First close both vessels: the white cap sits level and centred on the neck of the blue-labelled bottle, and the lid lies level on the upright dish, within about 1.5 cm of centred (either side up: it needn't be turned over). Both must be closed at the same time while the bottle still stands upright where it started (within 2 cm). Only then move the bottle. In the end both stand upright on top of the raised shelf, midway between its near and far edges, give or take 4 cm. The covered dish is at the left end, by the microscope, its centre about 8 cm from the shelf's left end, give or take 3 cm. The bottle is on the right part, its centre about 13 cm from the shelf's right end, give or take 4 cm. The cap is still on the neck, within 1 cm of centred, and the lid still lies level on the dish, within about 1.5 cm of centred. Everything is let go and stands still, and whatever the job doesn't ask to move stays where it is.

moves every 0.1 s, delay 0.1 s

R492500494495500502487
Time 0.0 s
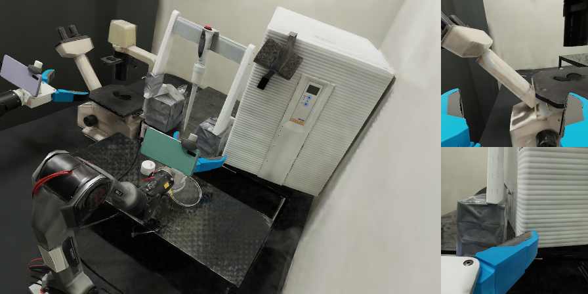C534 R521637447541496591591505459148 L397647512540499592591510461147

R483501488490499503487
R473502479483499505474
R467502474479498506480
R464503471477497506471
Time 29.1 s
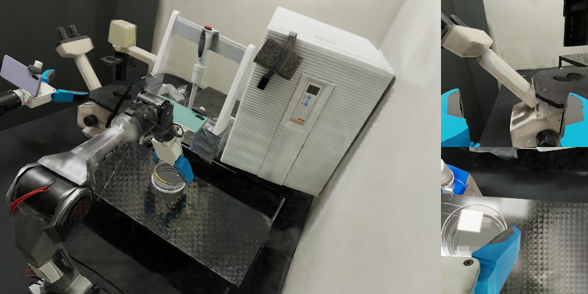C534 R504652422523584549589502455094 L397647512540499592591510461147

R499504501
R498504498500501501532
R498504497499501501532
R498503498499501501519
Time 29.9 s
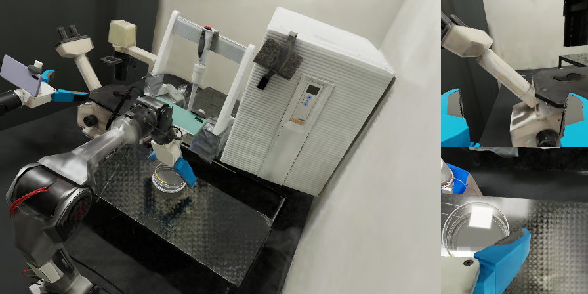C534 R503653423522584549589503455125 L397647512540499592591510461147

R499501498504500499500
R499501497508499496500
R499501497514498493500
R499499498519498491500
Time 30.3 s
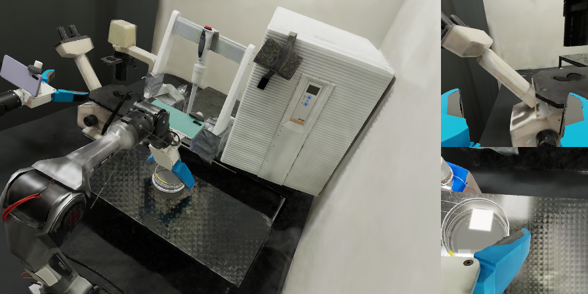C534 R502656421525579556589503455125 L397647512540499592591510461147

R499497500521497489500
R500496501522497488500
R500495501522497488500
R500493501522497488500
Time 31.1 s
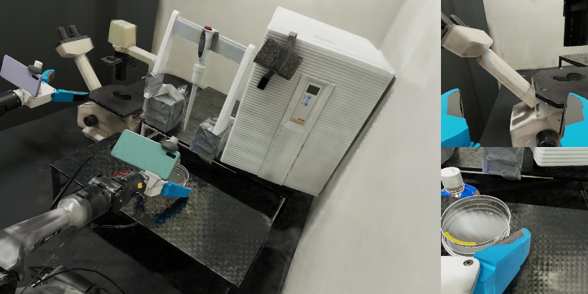C534 R501657419535542584592501461125 L397647512540499592591510461147

R498497498517499491500
R498498498513499493500
R499498498507499495500
R500498499504500498500
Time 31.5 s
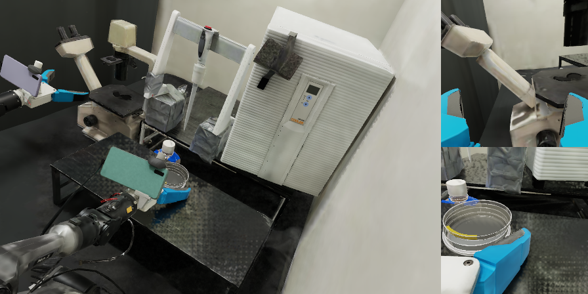C534 R501656419537525590592500462125 L397647512540499592591510461147

R501498500
hold
hold
hold
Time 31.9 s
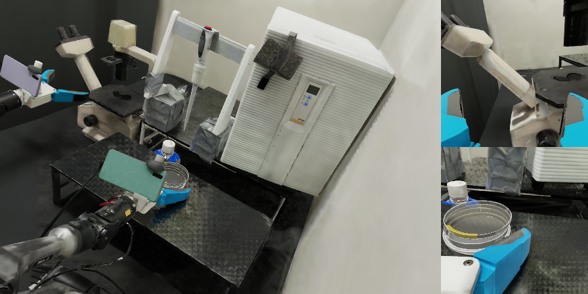C534 R501656419537525590592500462125 L397647512540499592591510461147

hold
hold
hold
hold
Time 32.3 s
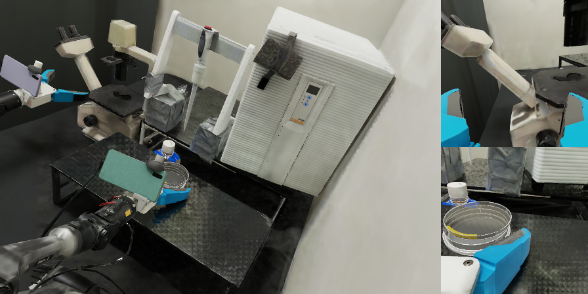C534 R501656419537524590592500462125 L397647512540499592591510461147

hold
hold
R501501502
R502502503
R501501503500500500495
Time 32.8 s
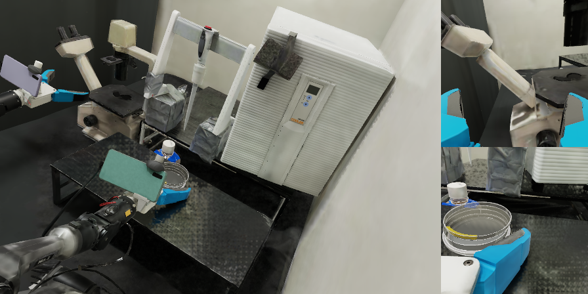C534 R501656419537523590592500462125 L397647512540499592591510461147

R500500502500500500495
R500501500499500500490
R501501500499500500490
R500501500499500500490
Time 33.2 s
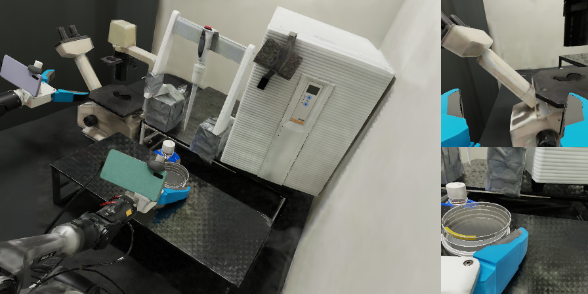C534 R501656420537523590592500462113 L397647512540499592591510461147

R500501500499500500490
R500502500499499500490
R500502500499500500490
R500502500499500500490
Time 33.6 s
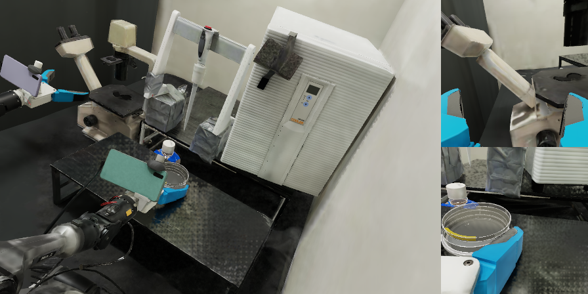C534 R501656420537523590592500462097 L397647512540499592591510461147

R500502500499500499490
R500502500499500500490
R500502500499500500495
R500502500499500500495
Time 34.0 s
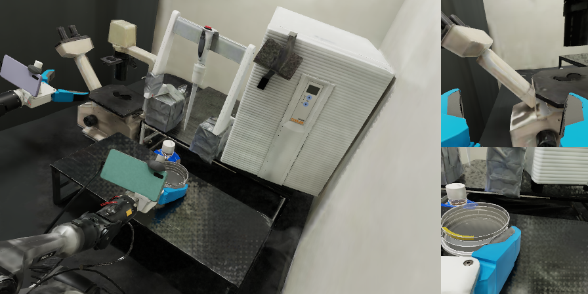C534 R502656420537523590592500462095 L397647512540499592591510461147

R497490500499499500495
R494477500499498500505
R478473504499493500500
R463471509500489499500
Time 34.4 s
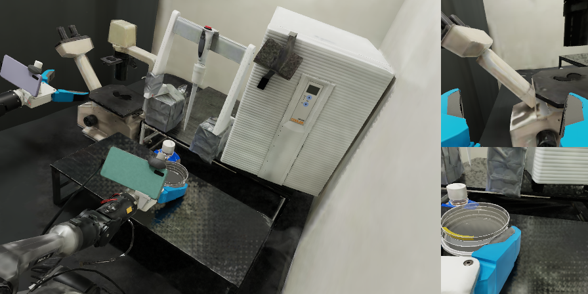C534 R500653420535525590593501463095 L397647512540499592591510461147

R445478513501483498500
R435485515501480498500
R431492515501478499500
R431494515501478499500
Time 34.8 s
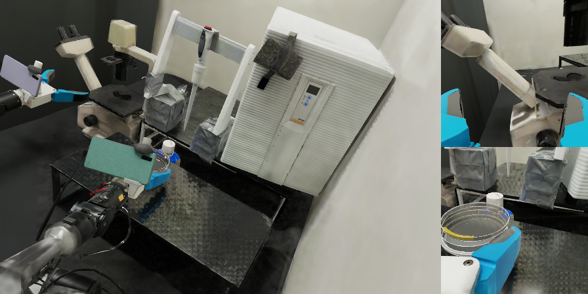C534 R477650425512526596599500487095 L397647512540499592591510461147

R432497516502479499500
R433498517503480499500
R445497515503484499500
R458498511502488499500
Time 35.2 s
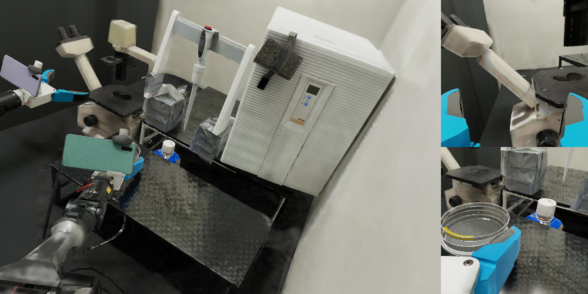C534 R458652429493526596600500508095 L397647512540499592591510461147

R478496507502494500500
R490493504502497500500
R497491503
R499491503
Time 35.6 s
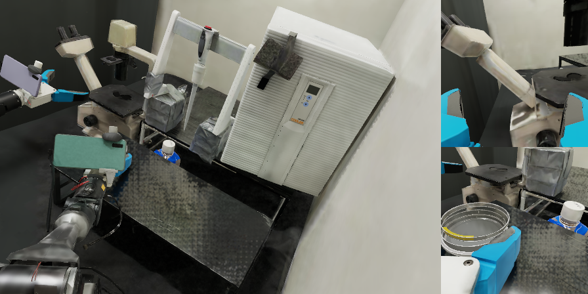C534 R453654430488526596599500512095 L397647512540499592591510461147

R498491502
R499491502
R500491503
R500491503
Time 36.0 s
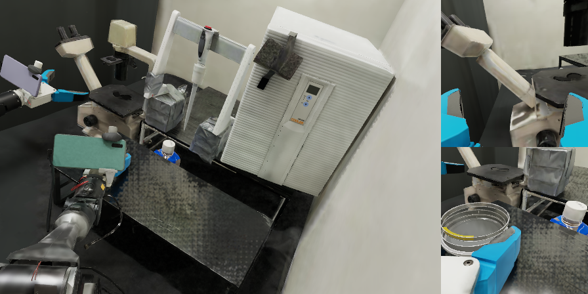C534 R452654430487526596599501513095 L397647512540499592591510461147

R500491502
R500491502
R500491502
R500491502
R500491502
R500491502
R500491502
R500492502
R500494502
R500495501
R500496501
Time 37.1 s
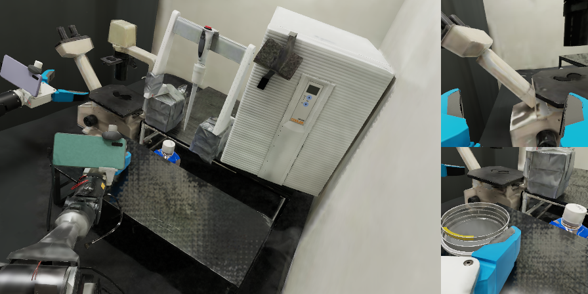C534 R452652431487525596599500513095 L397647512540499592591510461147

R500497501
R500497501
R500497500
R500497500
R500498500
R500497500
R501504500
R502510500
R502515499
R502520498
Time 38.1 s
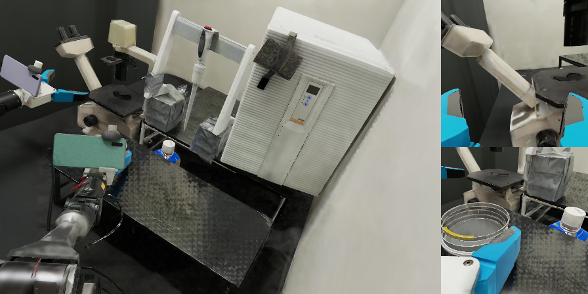C534 R453653431487523596599499513095 L397647512540499592591510461147

R502516498
R502510498
R501505499500501500531
R500504499499501500531
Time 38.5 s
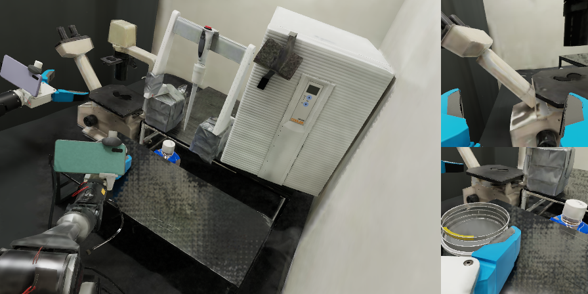C534 R453655431488523597599499513114 L397647512540499592591510461147

R501506498499501500520
R501508498
R501508498
R500509498
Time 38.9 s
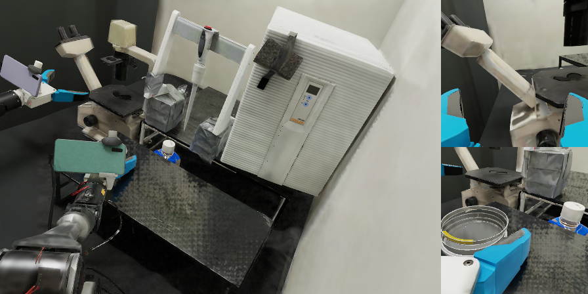C534 R453654431488522597599499512125 L397647512540499592591510461147

R500509497
R500495495
R501481493
R512471496497504500495
R523466500497507500495
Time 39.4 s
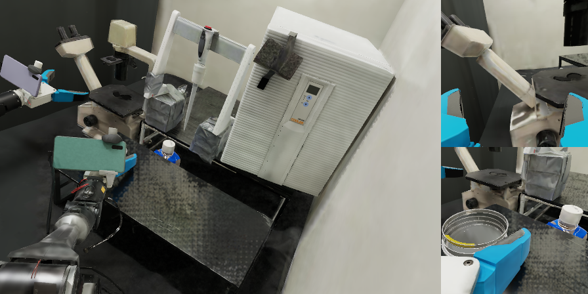C534 R454649431489523597599499512124 L397647512540499592591510461147

R541481510496512501490
R554496517495516501490
R561507521494517501490
R563512523494517501490
